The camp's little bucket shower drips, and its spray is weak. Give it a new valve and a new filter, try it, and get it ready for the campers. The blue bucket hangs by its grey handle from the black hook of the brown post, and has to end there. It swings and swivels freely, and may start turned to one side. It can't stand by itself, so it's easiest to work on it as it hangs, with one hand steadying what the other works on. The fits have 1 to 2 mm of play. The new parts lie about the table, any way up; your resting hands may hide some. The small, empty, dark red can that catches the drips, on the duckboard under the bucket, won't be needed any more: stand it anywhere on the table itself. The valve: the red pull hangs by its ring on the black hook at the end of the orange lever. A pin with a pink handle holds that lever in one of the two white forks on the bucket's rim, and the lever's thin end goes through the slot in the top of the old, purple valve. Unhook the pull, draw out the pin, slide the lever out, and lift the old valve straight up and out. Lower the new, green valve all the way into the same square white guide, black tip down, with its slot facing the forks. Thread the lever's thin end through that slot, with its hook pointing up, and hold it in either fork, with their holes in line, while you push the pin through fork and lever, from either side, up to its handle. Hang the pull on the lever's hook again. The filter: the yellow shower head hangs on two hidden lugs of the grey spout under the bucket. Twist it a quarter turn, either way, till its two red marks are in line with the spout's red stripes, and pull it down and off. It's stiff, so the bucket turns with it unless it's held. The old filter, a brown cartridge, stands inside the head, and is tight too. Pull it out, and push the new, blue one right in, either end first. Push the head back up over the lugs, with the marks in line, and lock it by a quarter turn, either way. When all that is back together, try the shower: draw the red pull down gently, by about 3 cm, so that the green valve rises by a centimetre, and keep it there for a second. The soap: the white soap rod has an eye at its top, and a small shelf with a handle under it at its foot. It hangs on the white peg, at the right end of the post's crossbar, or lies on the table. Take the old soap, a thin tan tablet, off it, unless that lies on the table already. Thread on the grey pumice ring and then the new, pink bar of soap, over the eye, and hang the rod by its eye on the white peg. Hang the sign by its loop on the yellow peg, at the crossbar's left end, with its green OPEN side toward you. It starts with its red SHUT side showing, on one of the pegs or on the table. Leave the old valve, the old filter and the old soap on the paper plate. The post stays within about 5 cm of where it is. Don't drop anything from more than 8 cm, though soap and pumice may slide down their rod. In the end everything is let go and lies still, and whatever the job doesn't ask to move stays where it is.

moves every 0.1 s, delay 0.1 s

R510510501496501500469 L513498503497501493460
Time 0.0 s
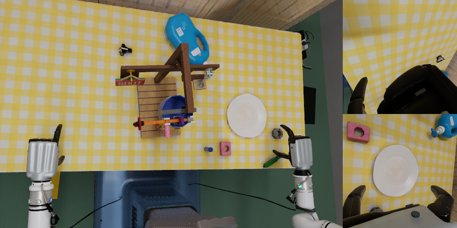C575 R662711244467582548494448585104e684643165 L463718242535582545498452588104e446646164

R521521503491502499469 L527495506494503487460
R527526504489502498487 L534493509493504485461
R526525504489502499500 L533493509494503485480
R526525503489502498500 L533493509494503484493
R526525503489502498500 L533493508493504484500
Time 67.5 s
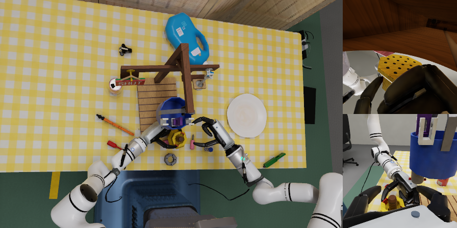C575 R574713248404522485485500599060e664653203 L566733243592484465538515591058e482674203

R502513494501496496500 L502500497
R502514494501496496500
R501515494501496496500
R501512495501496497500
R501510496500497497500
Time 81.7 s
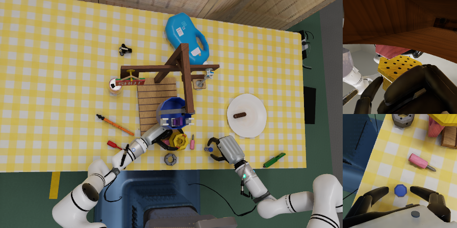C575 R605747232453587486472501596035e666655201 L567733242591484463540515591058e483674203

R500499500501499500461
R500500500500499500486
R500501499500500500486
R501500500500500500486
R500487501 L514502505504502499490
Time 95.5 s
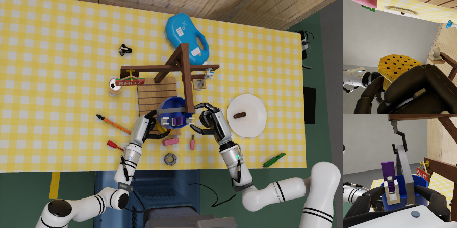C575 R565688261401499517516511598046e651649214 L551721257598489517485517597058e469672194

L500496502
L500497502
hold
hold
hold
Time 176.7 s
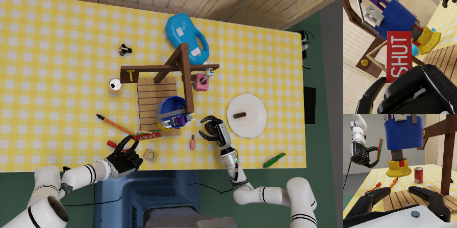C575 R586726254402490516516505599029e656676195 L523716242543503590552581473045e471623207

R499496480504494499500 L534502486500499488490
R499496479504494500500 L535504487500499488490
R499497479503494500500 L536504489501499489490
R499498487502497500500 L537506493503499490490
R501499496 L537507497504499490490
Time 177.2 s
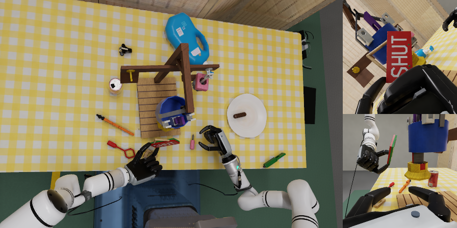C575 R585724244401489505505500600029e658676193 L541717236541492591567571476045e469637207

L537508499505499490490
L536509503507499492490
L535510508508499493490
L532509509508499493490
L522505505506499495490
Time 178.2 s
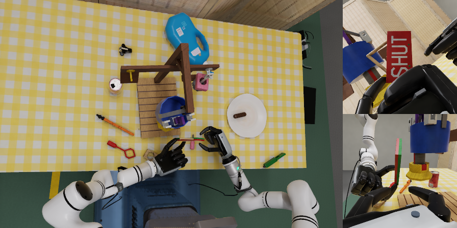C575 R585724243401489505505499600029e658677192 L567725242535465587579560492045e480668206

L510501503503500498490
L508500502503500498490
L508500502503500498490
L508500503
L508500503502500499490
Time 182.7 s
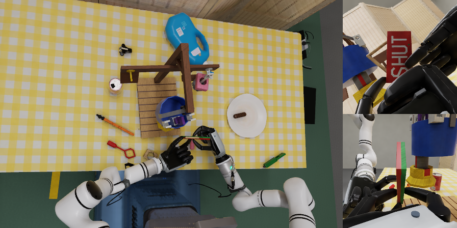C575 R577723244400491504505498600009e655678195 L572726244534459584581558496045e485673205

L500500500500500500520
L500500500500500500506
hold
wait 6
R501498499504501496495
R502496499508502492495
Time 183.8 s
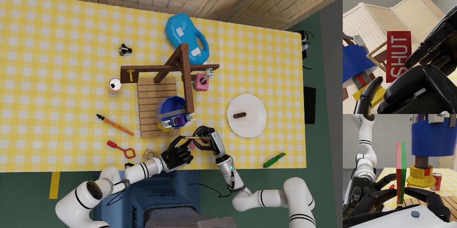C575 R577723244400493504505497600009e655678195 L572726244534459584581558496057e485673205

R503494498510503492495
R503495497510503492495
R503496497510502491495
R504495498510502491495
R504495498510503491495 L494505487
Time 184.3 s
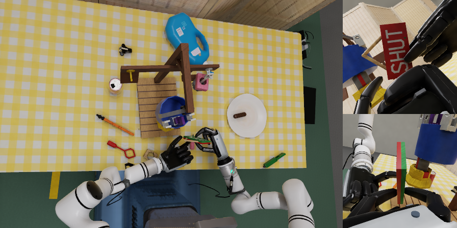C575 R578720244401508508506478597009e655679193 L572726244534459584581558496057e484672205

R503496497510503491495 L489509475499500502500
R503496497509502491495 L493495484494502507500
R503496498509502492495 L499475503490504511500
R502497499506502495495 L500473511494503509500
R502497498506502494495 L500477505495506510500
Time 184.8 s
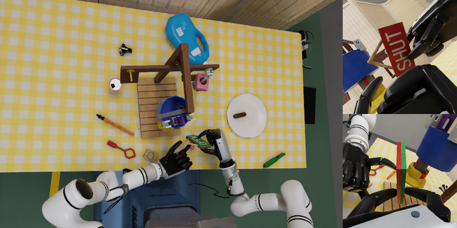C575 R579718243403521515505460592009e655680192 L571722239540469586575565488057e480661209

R503496497508502492495 L500478499492509513500
R503495497510502492495 L500475496493511514500
R503496497510503491495 L499478492494512514500
R504497497510503490495 L500480488495514513500
R503495497510502491495 L499482488495514513500
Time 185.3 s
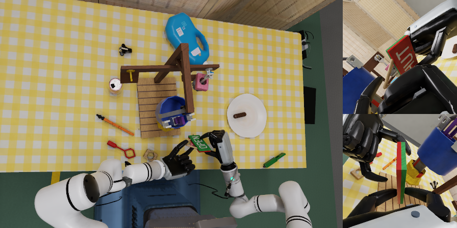C575 R581716242408532523502445583009e654682191 L571712237558494581557575465058e486631216

R503495498510502491495 L498483486495514513500
R503495498510503491495 L499482485495515512500
R503496498509503492495 L499484486496514511500
R503497497507502493495 L500487489497512509500
R502498498506501494495 L500490491497509507500
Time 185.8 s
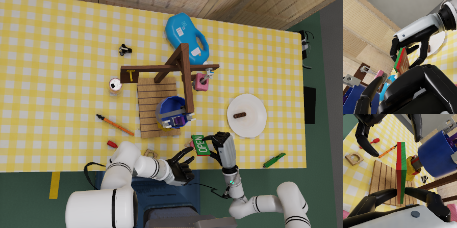C575 R582713241416541534495431572009e653683190 L570704229574517565530578445058e502609214

R502499499503501497495 L499494495499505504500
R501499499503501498495e503501494 L499495496499504504500
R501499498503501497495e504502494 L498496496498504504500
R502499499503501497495 L500494495498505504500
R502498500503501497495 L499495495498505504500
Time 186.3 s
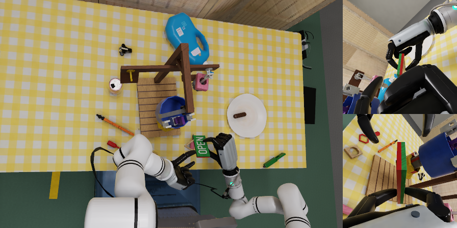C575 R583712240419544538492427567009e654683189 L570701226578526557519577439058e509603211

R502498500504501496495 L500495495498505504500
R502499500503501497495 L498496496498504504500
L499498497500503502500
hold
hold
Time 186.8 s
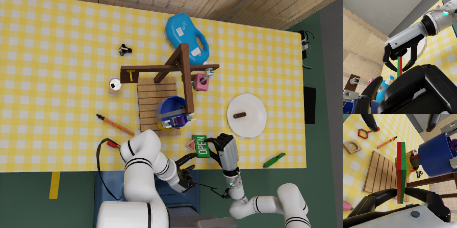C575 R583712241421546541490424564009e654683189 L570699224580532552511576436058e513601210

hold
hold
L504502504499499500469
L509504507499499500469
L511504507499500500490
L510504505
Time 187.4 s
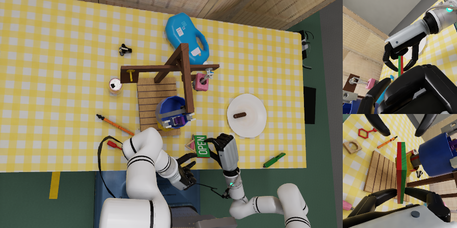C575 R583712240421546541490424564009e654683189 L572701227579533552511576436030e514603211

L509503504
L506502502
L505501501
L506501502
L507502503499499500500
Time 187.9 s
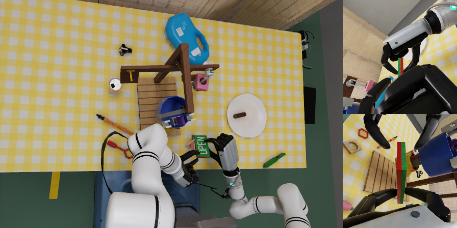C575 R583712240421546541490424564009e654684189 L575702228579533552510576436030e516605212

L508502503
L506501502
L503500500
hold
hold
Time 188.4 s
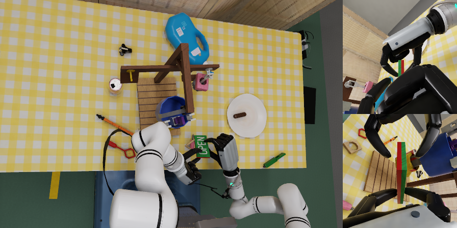C575 R583712240421546541490424564009e654684189 L577702230578533552511576435030e518606212

hold
L501500499500500500470
L501500500500500500470
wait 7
R499500500500500500524
R499500500500500500524
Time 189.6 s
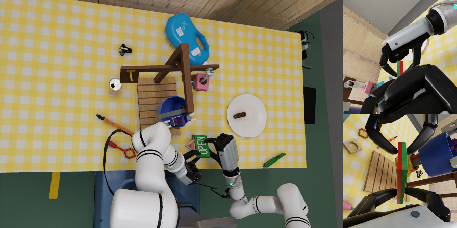C575 R583712240421546541490424564010e654684189 L577703229578534552511575435009e518606212

R500500500500500500513
R500499500500500500505
hold
hold
hold
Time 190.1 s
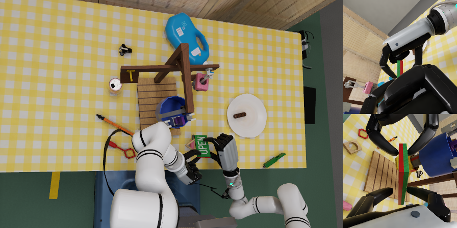C575 R583712240421546541490424564022e654683189 L577702230578533552511575435009e516607213

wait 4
R507496496 L485501499494495498496
R515492492 L470501498489490495496
R512494494 L476502499492492497496
R508493495503500497500 L476501500492492497496
R509490494506500495500 L469500499488489494496
R507492496504500497500e511495493 L475502500491492496496
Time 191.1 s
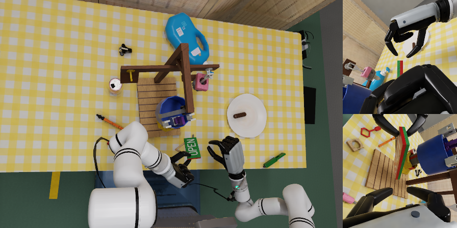C575 R588707238423547543486422561022e658681188 L564703228573537557527562426009e507610215

R501495499504500496500e507498493 L476501500492492497496
R496495502507500493500 L470500500489489495496
R497496501505500495500 L476502500492492497496
R496496502506500495500 L476502500492492496496
R494495503508500493500 L469500499489489494496
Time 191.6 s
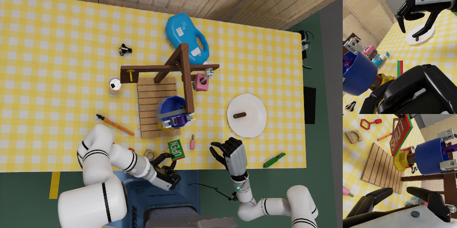C575 R588705238427549548480418554022e660679187 L554703227568541561539550423009e497615216

R495496502505500496500 L475502499492492497496
R495496502505500496500 L477502499491492497496
R494495503508500493500e500500500 L471501500488489494496
R492494503509500492500e500499501 L466503500486487494496
R494495503509501491500 L469502501486487494496
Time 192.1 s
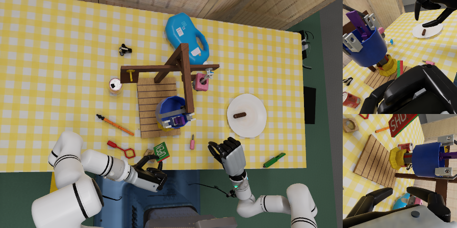C575 R585703239433550554471415543022e659679189 L540704227561547564556531424009e485623215

R493494503509500492500 L472501502486487494496
R492493503509500492500 L473501503486487494496
R492494503509500491500 L476501504487487493496
R492494503509499492500 L478501504487487493496
R493494503509500492500 L481501505487488494496
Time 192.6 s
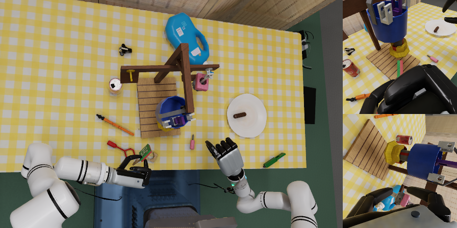C575 R581699240442550564457414527022e658677192 L526704228551557564577503436009e474634211

R493494504509500492500 L482500506487488494496
R492494503509500492500 L484500507487487493496
R493494503509500491500 L485499508487487493496
R493494503509500492500 L488499509487488493496
R493493503509500492500 L490499510488488494496e485507487
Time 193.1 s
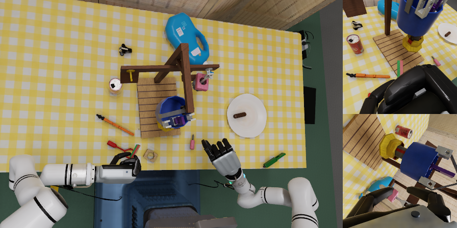C575 R577696242450546573444418513022e657675196 L518704232545567559588480456009e468640206

R495497502505499495500 L494499506493492496496e488502489
R496497502504499496500 L494498507494493497496
R495497502506500495500 L494499507492492496496
R495496502506500495500 L494499508493492496496
R497498501503500497500 L497499504496495498496
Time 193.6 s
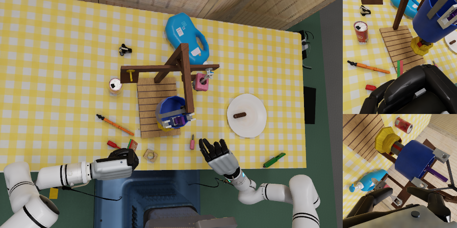C575 R575694243454543578436423504022e657673198 L516704235542573554591468473009e464642203

R498498501503500497500 L498499504496496498496
R496497501504500496500 L497499506494494497496e492500492
R495496502505500496500 L496499507493493496496e491499491
R496497502504500496500 L495499506494494497496
R498499501 L497499504497496499496
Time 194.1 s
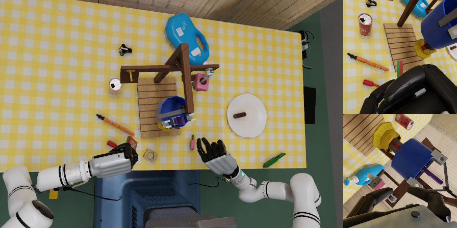C575 R573693244456540581432427500022e656672200 L515703237541576550591462483009e462642201

L498500501
hold
hold
hold
R497497501504500497500 L498499506495495497496
R494495503508500493500 L497499511489490495496
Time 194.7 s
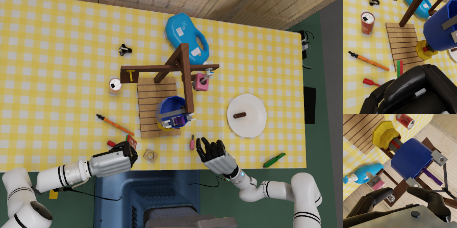C575 R573693244458539582430428498022e656671200 L514703238541577549591460487009e461641200

R493494503509500492500 L497498514487487494496
R493494503509500492500 L497498514487487494496
R493494503508500492500 L497498514487488494496
R492494503508500491500 L498498514487488494496
R492494503509500491500 L499497514487488494496
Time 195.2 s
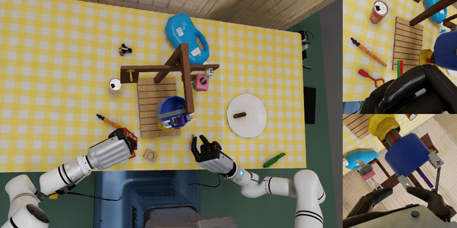C575 R569690245463531588421440488022e656666204 L513703245540583539585451517009e461638200

R493494503509500492500 L499497514487488494496
R493494503509500492500 L499497515487488494496
R493494503509500492500 L499497514487488494496
R492494503508500492500 L499497514487488494496
R492494503508500491500 L499497514487488494496
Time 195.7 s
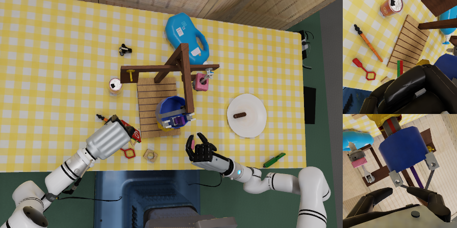C575 R565686247468520593412457479022e655660207 L512702252543586526570450550009e461632200

R493494503509500491500 L499497515487488494496
R494494504509500492500 L499497514487488494496
R493494504509500492500 L499497514487488494496
R493494503509500491500 L499497514486488494496
R493494503508500491500 L499497514487488494496
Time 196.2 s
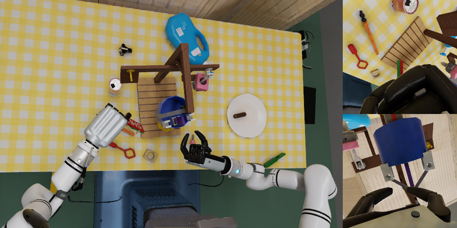C575 R562683248470509595407474473022e655654210 L511701259548586516553457573009e463625201

R493494504508501492500 L500496514487488494496
R493494504509501492500 L500497514487488494496
R493495503509500491500 L500497515487489495496
R493494504508500491500 L499497514487489494496
R493494504508500492500 L499496514487488494496
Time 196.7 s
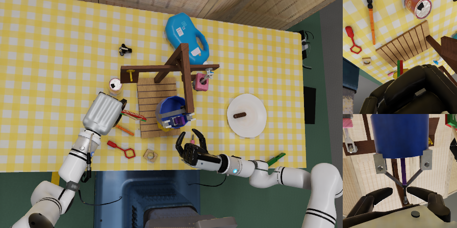C575 R558680250471497596404495471022e654647212 L510700266557582506528474592009e469615201

R496496503505500496500 L499497514487488494496
R499500501 L500497514487489494496
L500497514486489495496
L499496515487488495496
L500496515487488495496
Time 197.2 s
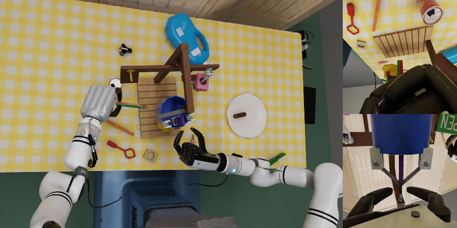C575 R557679250471493595404500471022e653645213 L509700272565576500507494600009e474607201

L499497515487488494496
L500497514492493496496
L500498512496497499496
L501499509
L501499508499499499496
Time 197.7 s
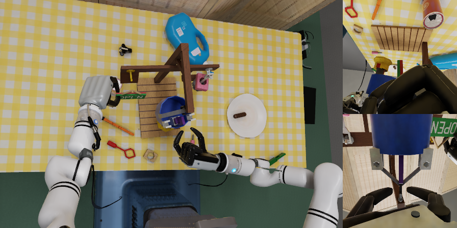C575 R557679250471493595404500471022e653645213 L508699279570571498493510599009e478603202

L501499508499499499496
L500500508498499499496
L500500507
L500500504
hold
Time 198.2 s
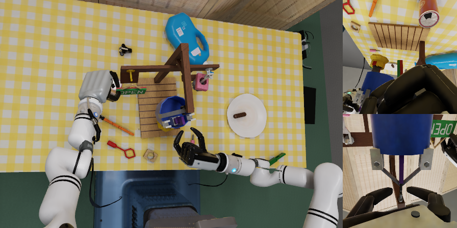C575 R557679250471493595404500471022e653645213 L508699283571570497492512599009e478604202

hold
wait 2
R498501506500501500505 L500500506500499499496
R496502511500501500505 L500500511501499498496
R495502513 L499501513
R495502512 L499503511
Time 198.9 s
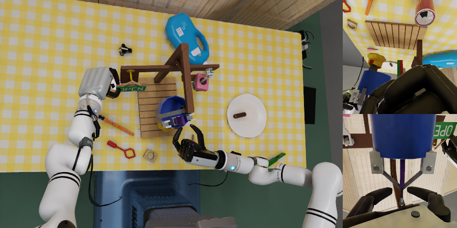C575 R556680253472494596404500472023e652646214 L508699286572569499491512599009e478606203

R496501507 L500502506
R496500506 L500503504
R496500507 L500504505
R496500507 L500504506
R497499505 L500503504
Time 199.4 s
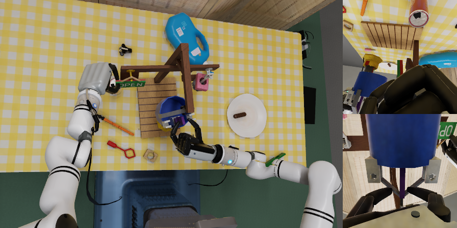C575 R555681258472494596404500472024e650647215 L507700289572569499491511599009e477609205

R498499502 L500504503
R498498501 L500506502
R498499500 L500507502
R498499500 L499505501
R499499499 L500502501
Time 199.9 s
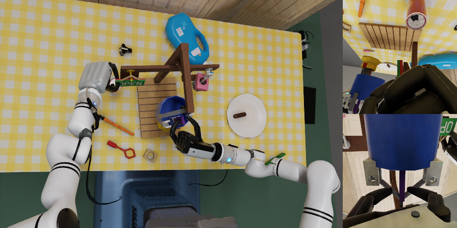C575 R554681259472493596404500472024e649647215 L507703290572569498491512599009e477611206

R499498499
hold
hold
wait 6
R500500500500500500473 L500500500500501500523
R500500500500500500473 L500500500500501500523
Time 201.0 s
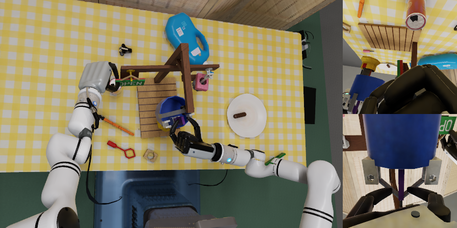C575 R554681258472493596404500472016e649647215 L507703291572569498491511599009e477611206

R500500500500500500495 L500500499500500500513
L500500499500499500505
hold
hold
hold
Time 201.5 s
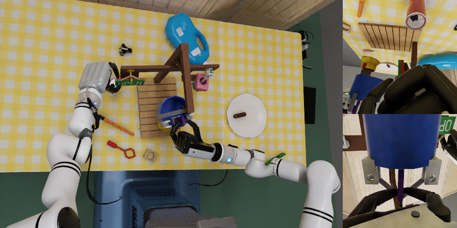C575 R554681258472493596404500472007e649646215 L507703290572569499491511599021e477611206

R500491500 L494492500
R500481499 L489483501
R500475499 L488479496503499501500
R500476499 L490479490505497501500
R501476498 L500487481507494500500
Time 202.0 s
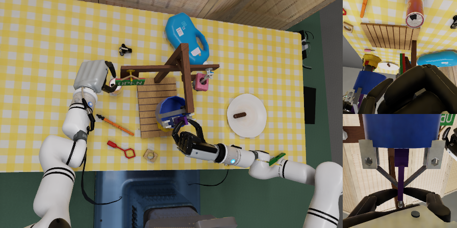C575 R554674258472494596404500472007e651641215 L504697289572570500490509599021e476608203

R501476497502500500498 L508492476510493501500
R502478493504500501497 L509498472510494500500
R503480490505500501497 L506499472511495499500
R505486483504500502497 L491502484507502497500
R507490478504501502497 L477503495503508495500
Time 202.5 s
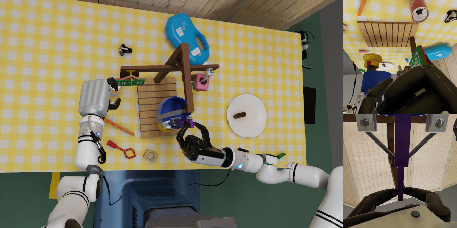C575 R555663254472488595404500472007e654634213 L507694277571569517483492598021e479604203

R509497472 L466501507501510498500
R511501468501500501497 L468501511499511499500
R520511482496503503497 L476496516496509500500
R527520497490507506497 L483493517494507502500
R524519503490507505497 L490492515496506502500
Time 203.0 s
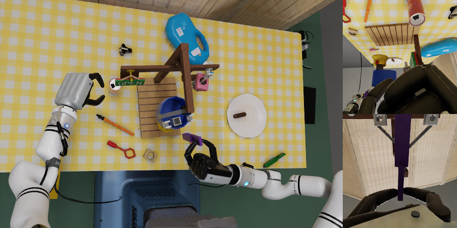C575 R564665244478489597403495477007e661638208 L494692282578563502499498600021e471608199

R523518503490506505497 L501488514496501504500
R527519505489507506497 L511486512494497505500
R524519505491507505497 L516482511495497503500
R524519504491507505497 L514484510495496504500
R527521505489507505497 L515484510493494505500
